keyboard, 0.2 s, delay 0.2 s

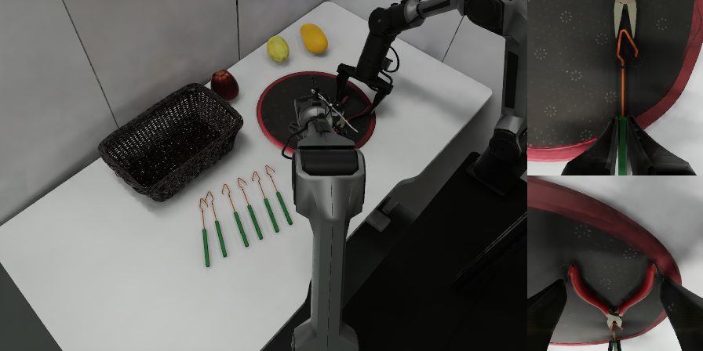R 243 815 761, -19 94 -28, 83 0 -56, 87. L 138 820 610, 19 95 26, 83 -1 -56, 7. Camera 839, 1 84 55, 100 -1 0

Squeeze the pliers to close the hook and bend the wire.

L> x7
